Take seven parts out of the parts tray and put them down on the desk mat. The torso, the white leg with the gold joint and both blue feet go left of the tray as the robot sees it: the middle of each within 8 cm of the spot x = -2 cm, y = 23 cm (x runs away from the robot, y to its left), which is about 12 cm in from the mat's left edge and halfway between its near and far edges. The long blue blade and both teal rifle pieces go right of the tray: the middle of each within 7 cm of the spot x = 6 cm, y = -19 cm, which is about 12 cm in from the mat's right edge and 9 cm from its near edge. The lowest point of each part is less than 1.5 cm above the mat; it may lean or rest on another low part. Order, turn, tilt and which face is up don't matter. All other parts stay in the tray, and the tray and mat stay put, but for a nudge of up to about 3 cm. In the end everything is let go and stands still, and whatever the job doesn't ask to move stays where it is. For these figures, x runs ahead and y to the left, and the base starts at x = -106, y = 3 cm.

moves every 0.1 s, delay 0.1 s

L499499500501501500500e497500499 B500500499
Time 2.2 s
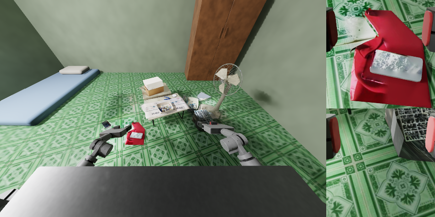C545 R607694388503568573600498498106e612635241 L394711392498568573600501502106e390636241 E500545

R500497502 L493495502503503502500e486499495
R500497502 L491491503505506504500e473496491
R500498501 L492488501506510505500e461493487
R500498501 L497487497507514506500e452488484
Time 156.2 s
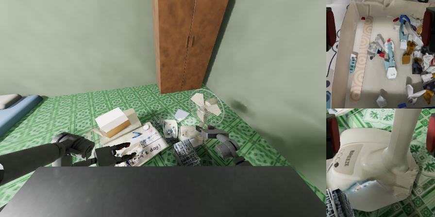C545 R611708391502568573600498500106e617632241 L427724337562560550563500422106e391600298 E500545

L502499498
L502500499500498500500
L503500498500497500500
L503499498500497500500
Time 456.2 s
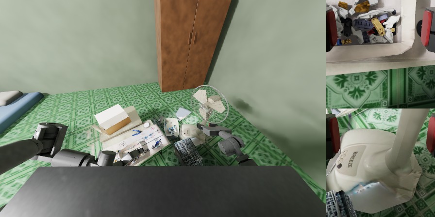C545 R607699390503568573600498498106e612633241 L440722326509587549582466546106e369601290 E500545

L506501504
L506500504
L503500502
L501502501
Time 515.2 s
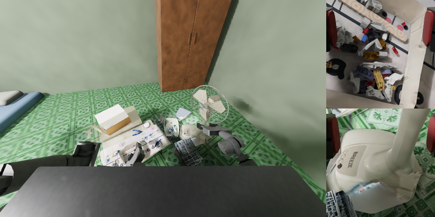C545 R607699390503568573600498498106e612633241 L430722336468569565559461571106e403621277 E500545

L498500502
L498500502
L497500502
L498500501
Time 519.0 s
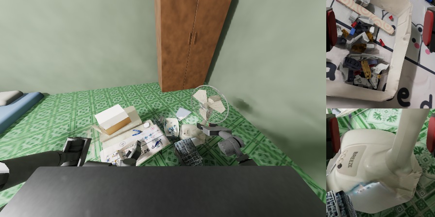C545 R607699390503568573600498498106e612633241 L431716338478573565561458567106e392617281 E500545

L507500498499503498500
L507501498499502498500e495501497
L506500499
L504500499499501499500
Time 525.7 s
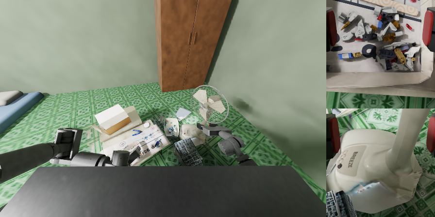C545 R607699390503568573600498498106e612633241 L429716326482584550578481559106e385610289 E500545

L497500500
L497500499500500501500
L497500499500500502500
L497500499
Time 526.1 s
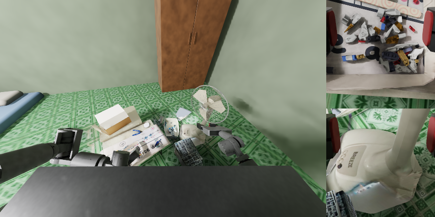C545 R607699390503568573600498498106e612633241 L427716326480584550578483560106e385610289 E500545

L496500499
L496500499500500501500
L498499500
hold
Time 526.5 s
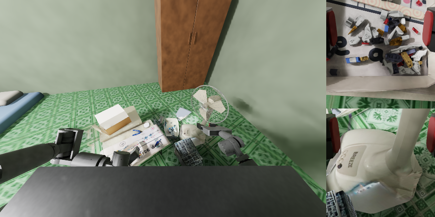C545 R607699390503568573600498498106e612633241 L426716326479584550579484560106e386610289 E500545

hold
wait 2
L505501503502499498500
L510502505503498496500
L510502505503498495500
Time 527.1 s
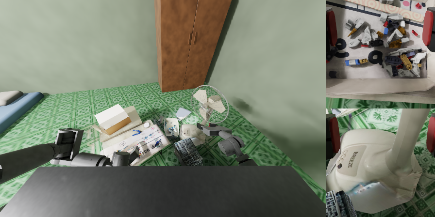C545 R607699390503568573600498498106e612633241 L427715326479583552578482560106e386610288 E500545

L511501506503498495500
L512501506503497495500
L512502506504497494500
L507501504503498496500
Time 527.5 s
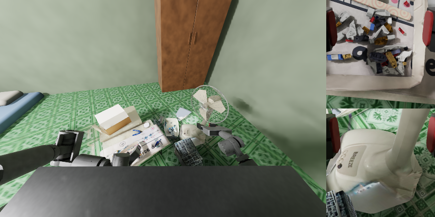C545 R607699390503568573600498498106e612633241 L431716329484582555574473562106e386612287 E500545

L507500505503498497500
L511501506504498496500
L512502506504498495500
L511501506504498495500
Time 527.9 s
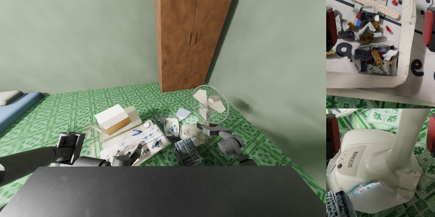C545 R607699390503568573600498498106e612633241 L435717331487580559570466563106e386613285 E500545

L511501506504497495500
L508506503503498497500
L504511500502500498500
L502509499
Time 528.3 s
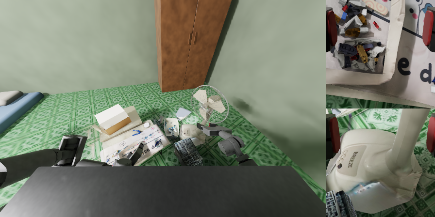C545 R607699390503568573600498498106e612633241 L439718333489577562566459562106e387615283 E500545

L500507499
L499504499
L499503498
L497502497
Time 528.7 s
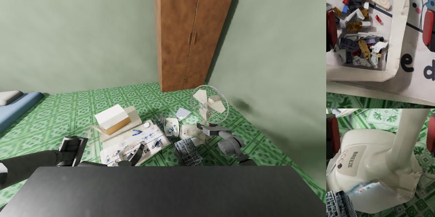C545 R607699390503568573600498498106e612633241 L439721332490577563566458562106e387616282 E500545

L496500496
L494500496
L495500495
L495500496
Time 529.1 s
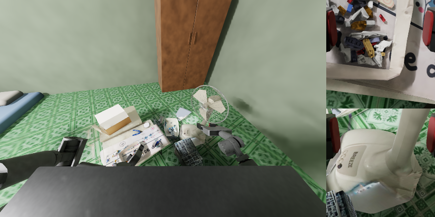C545 R607699390503568573600498498106e612633241 L438721331491577563566458562106e386617281 E500545

L497500497
L498500498
hold
L502501501496501499500
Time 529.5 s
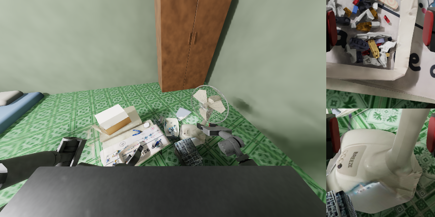C545 R607699390503568573600498498106e612633241 L437721330491577563566458562106e384616281 E500545

L505502503492503498500
L506503499490505497500
L507503495489506496500
L504502496493504498500
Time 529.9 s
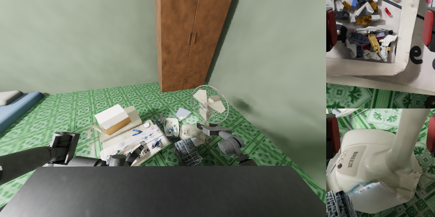C545 R607699390503568573600498498106e612633241 L439722329496584554568463563106e380611285 E500545

L498501497497501499500e492497499
L496501494498500500500e493500497
L496501494
L497500495
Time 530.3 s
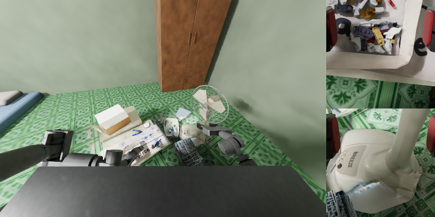C545 R607699390503568573600498498106e612633241 L439723328499587549569465563106e375608286 E500545

L495500496
L495501496
L496501497
L498500498
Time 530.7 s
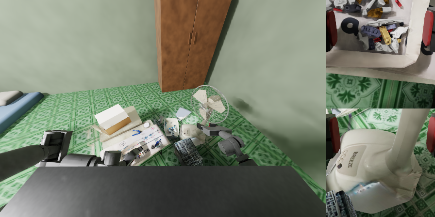C545 R607699390503568573600498498106e612633241 L437723326499587549570466563106e374608285 E500545

L497500499
L496500499499499500500
L496500500
L498500499
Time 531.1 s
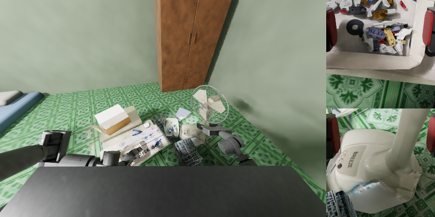C545 R607699390503568573600498498106e612633241 L435723325498588548569466564106e373608285 E500545

L498500501502498501500
L497500502503497503500
L497499502503497503500e517507502
L499499501503497502500e515505502
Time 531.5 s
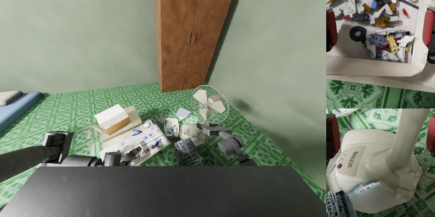C545 R607699390503568573600498498106e612633241 L434723326495586550568466565106e376610285 E500545

L498500502503497503500
L497499503503497503500
L498499502503497502500
L498500501502498502500
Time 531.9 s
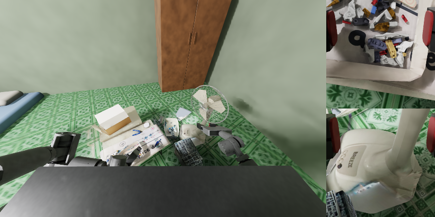C545 R607699390503568573600498498106e612633241 L433723327489584554567466566106e381612285 E500545

L499500501502499502500
L498500501503499503500
hold
hold
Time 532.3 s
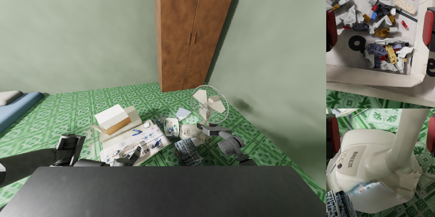C545 R607699390503568573600498498106e612633241 L432723327485581556567466566106e385615283 E500545

hold
hold
L499500501502498502500
L498499502504497504500
L498499502504498504500
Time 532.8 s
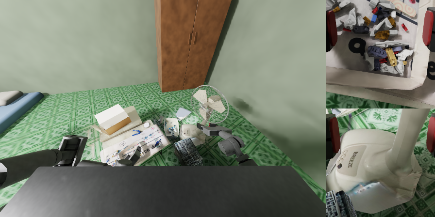C545 R607699390503568573600498498106e612633241 L432722328482580558566466567106e388616282 E500545

L498500502504498504500
L498500501503498503500
L498499502502499502500
hold
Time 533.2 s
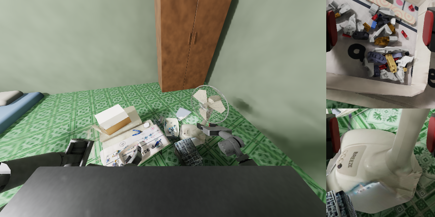C545 R607699390503568573600498498106e612633241 L431722328476575561566466567106e394619280 E500545

hold
L501498499
L502496498
L501491498500501501500
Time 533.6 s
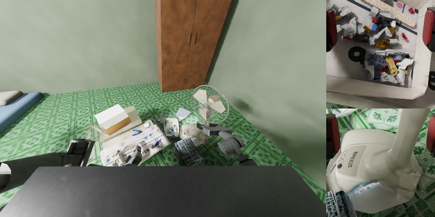C545 R607699390503568573600498498106e612633241 L430722329476575562566466567106e395619280 E500545

L502487498499502501500
L501489499
L497492498498508502500
L494493495496514503500
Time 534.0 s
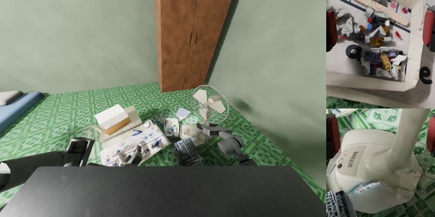C545 R607699390503568573600498498106e612633241 L432717328478575562569467565106e394617281 E500545

L491493495495516504500
L491494495496515504500
L492494495496515504500
L493493495496516504500
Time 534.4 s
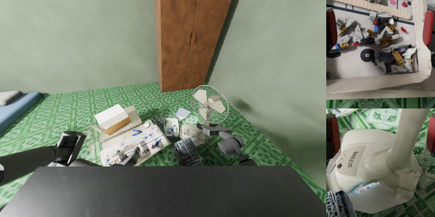C545 R607699390503568573600498498106e612633241 L428714325487578561583475549106e383611287 E500545

L494496497498516504500
L495500498499516504500
L496501498500516504500
L497500498500516503500
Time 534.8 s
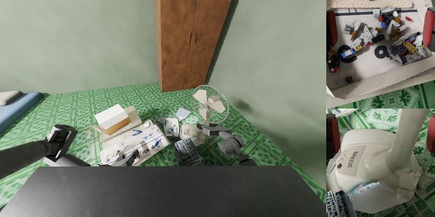C545 R607699390503568573600498498106e612633241 L426714323497580560594482528106e374603291 E500545

L497500498500516503500
L496501499501515503500
L496501499501515503500
L496500498501516504500
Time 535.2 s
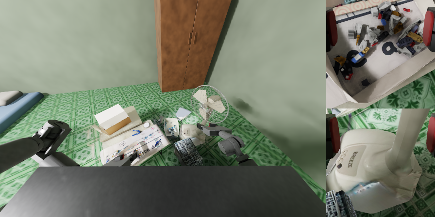C545 R607699390503568573600498498106e612633241 L424714322507580560599487506106e367596293 E500545

L497500498501516503500
L497501498502516503500
L497500499502516503500e493481507
L498500498501516503500e493480507
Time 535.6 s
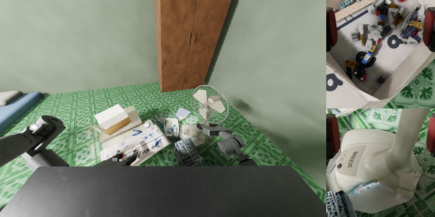C545 R607699390503568573600498498106e612633241 L423714321518579558598491482106e362589294 E500545

L498500500501509502500
L498501499502508502500
L498501498502511502500
L499500498501510501500
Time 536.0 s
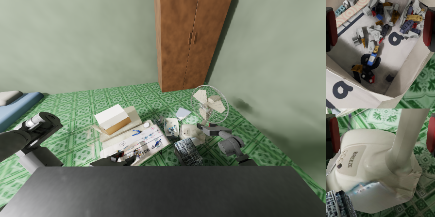C545 R607699390503568573600498498106e612633241 L422714320525579557594495466106e359583296 E500545

L498500499501510502500
L498500499502512502500
L498500499502511501500e489489496
L498501499502510501500e488489495
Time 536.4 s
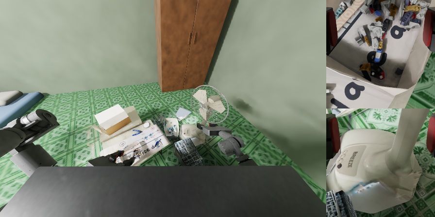C545 R607699390503568573600498498106e612633241 L421715320532578554587498451106e357578297 E500545

L497501498502512502500
L498500499501511502500
L499500498502511501500
L498501498503512501500e491491495
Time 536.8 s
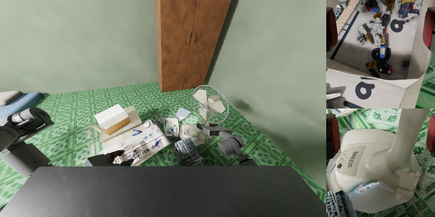C545 R607699390503568573600498498106e612633241 L420715319539578550578501437106e353573296 E500545

L498501498502510501500
L499500499500504501500
hold
hold
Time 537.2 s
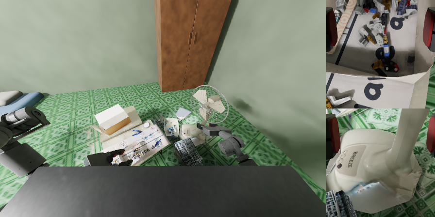C545 R607699390503568573600498498106e612633241 L418715319542577547571504430106e351570295 E500545

hold
hold
L502502500500501500495
L503505500500501500495
L503505500500501500495
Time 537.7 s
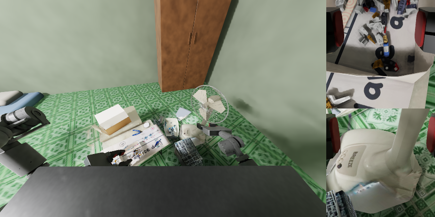C545 R607699390503568573600498498106e612633241 L418716319542577547571504430099e351571295 E500545

L504505500500501500495
L504505500500500500495
L504505500500500500495
L503504500500501500495e497504496
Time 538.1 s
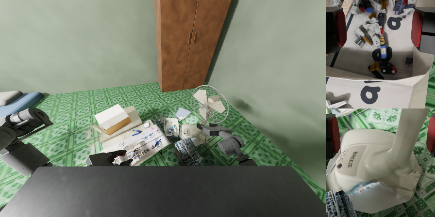C545 R607699390503568573600498498106e612633241 L420718319543577547570504429087e352572295 E500545

L502504500500501500495e496504495
L502503500500500500495
L502503500500500500495
L501503500500500500495
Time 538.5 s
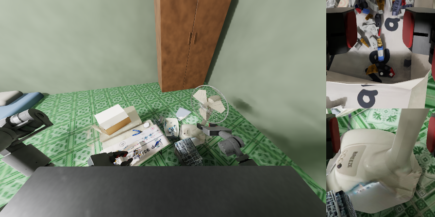C545 R607699390503568573600498498106e612633241 L422719319544577546570504428069e352574295 E500545

L500503500500500500495
L500505500500500500495
L500506500500500500495
L500506500500500500495e496506494
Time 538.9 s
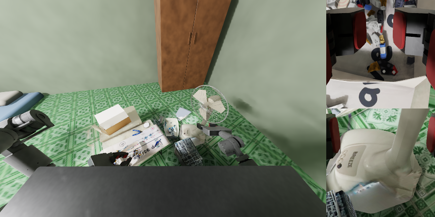C545 R607699390503568573600498498106e612633241 L421721319543577547570504429051e352575294 E500545

L500507500500500500495e496506494
L500507499500500500496
L500507500500500500495
L500507500500500500516
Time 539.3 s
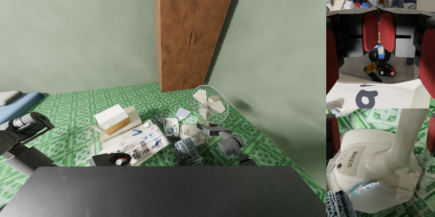C545 R607699390503568573600498498106e612633241 L422724319543577547570504428028e352578293 E500545

L500507500500500500495
L500508499500500500517
L500507499500500500495
L500507500500500500510
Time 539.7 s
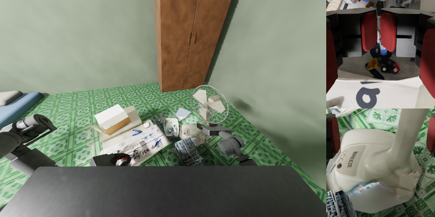C545 R607699390503568573600498498106e612633241 L421727319543577547570505428023e352580292 E500545

L500508500500500500495e497507494
L500508499e497507494
L501507500
L500507500500500500514
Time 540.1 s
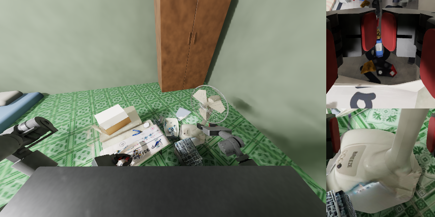C545 R607699390503568573600498498106e612633241 L422730320544577547569504428024e352583291 E500545

L500506499500500500495
L500504499
L499503500
L499502500500500500495
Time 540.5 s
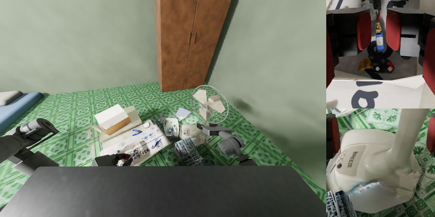C545 R607699390503568573600498498106e612633241 L422731320544577547570505428026e353585290 E500545

L499502499500500500495
L498502498499500500495
L500500498499500500495
L499501499500499500496
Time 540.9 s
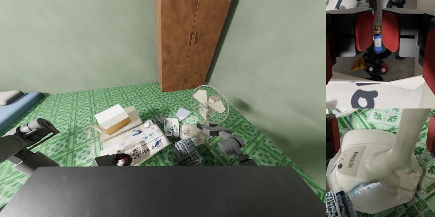C545 R607699390503568573600498498106e612633241 L422732320544577547569504428013e353585290 E500545

L499502499500500500495
L499502498500500500496
hold
L500501500
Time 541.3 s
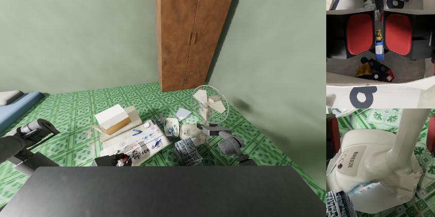C545 R607699390503568573600498498106e612633241 L421732319543577547570504429002e353585290 E500545

L500501500500500500508
hold
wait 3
L501495501
L502491502
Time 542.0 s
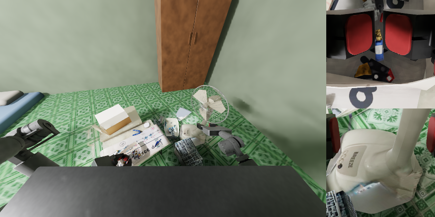C545 R607699390503568573600498498106e612633241 L421732319543577547570504429002e353585290 E500545

L501491502
L500491501
L500491500
L500490500
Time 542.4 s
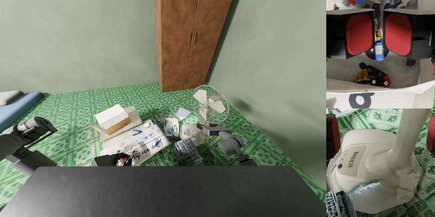C545 R607699390503568573600498498106e612633241 L423729319544577546570504428002e352583291 E500545

L500494501
hold
hold
hold
